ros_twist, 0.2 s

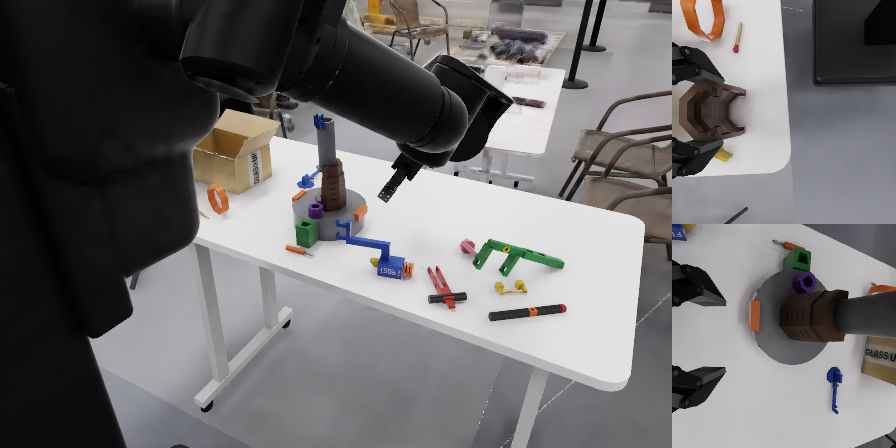R 550 -86 107, 2 50 -87, 99 13 10, 68. L 348 455 96, -3 1 -100, 1 100 1, 60. Camera -345 -555 631, 70 48 -52, 56 -83 -1

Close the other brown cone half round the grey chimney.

right_twist: {linear: {x: 0.000, y: 0.000, z: 0.000}, angular: {x: 0.00, y: 0.00, z: 0.00}}
right_gripper: {position: 0.068}
left_twist: {linear: {x: -0.002, y: 0.001, z: 0.080}, angular: {x: 0.00, y: 0.00, z: 0.00}}
left_gripper: {position: 0.018}
